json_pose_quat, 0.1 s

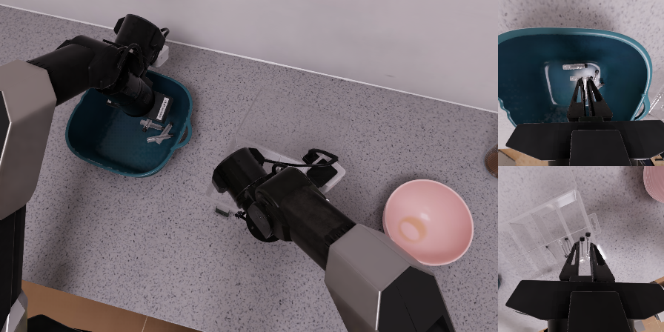R 339 -37 72, 37 -24 -90, -53 -85 0, 17. L 459 271 55, 24 -2 -97, -8 -100 0, 8. Camera 141 0 748, 35 9 -93, 25 -97 0
{"right": {"position": [0.339, -0.037, 0.072], "rotation": [0.064, 0.936, -0.269, 0.216], "gripper": 0.017}, "left": {"position": [0.459, 0.271, 0.055], "rotation": [0.003, 0.992, -0.041, 0.120], "gripper": 0.008}}

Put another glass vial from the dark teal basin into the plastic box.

{"right": {"position": [0.341, -0.039, 0.054], "rotation": [0.064, 0.936, -0.270, 0.216], "gripper": 0.000}, "left": {"position": [0.460, 0.270, 0.055], "rotation": [0.003, 0.992, -0.040, 0.121], "gripper": 0.000}}
